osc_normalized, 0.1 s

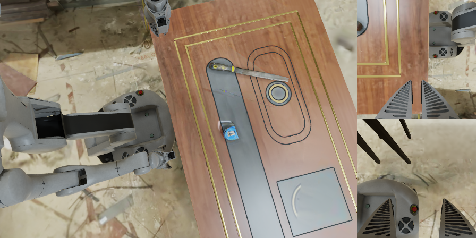R 241 -257 -268, 21 0 -98, 0 -100 0, 119. L 366 286 103, 0 0 -100, -100 0 0, 22. Base. Camera 312 -250 1003, 4 15 -99, 97 -25 0

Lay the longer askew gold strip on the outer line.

[0.000, 0.000, 0.000, 0.000, 0.000, 0.000, -0.99, -0.012, 0.005, 0.003, 0.000, 0.000, 0.000, 0.60, 0.000, 0.000, 0.000]
